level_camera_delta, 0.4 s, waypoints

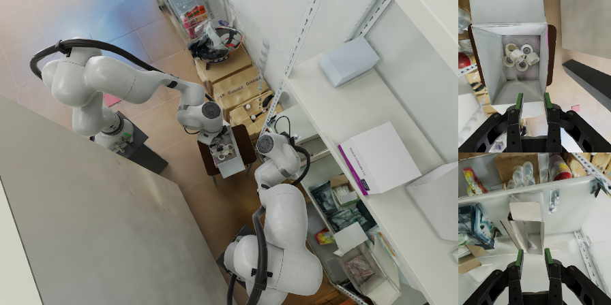R 298 1166 298, 52 84 18, -34 1 94, 42. L -87 1216 358, -4 100 -1, -94 -4 -34, 40. Camera 2141, -1 97 23, 100 1 0

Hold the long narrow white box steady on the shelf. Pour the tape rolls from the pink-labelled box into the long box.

R512514523503493497501 L500501500500500500499
